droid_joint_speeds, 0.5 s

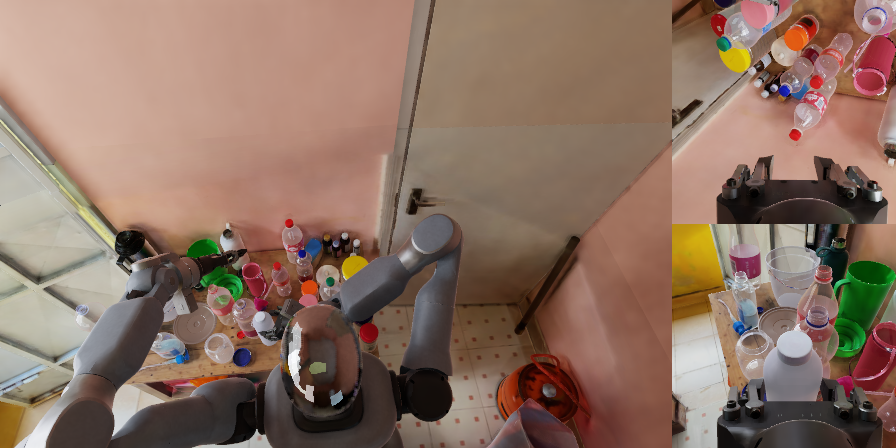R joints -128 -75 93 132 119 -4 38, 281 189 240, 27 68 -68, 93 -37 0, 57. L joints 42 61 -11 -126 22 -27 -18, 421 227 447, 62 -45 -64, 17 88 -45, 44. Camera -157 -23 1407, 56 -3 -83, -9 -100 -2

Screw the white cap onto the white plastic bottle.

[-0.32, -0.12, -0.14, -0.14, -0.27, 0.05, 0.09, 0.63, -0.03, 0.05, 0.14, 0.06, -0.26, -0.16, 0.03, 0.56]
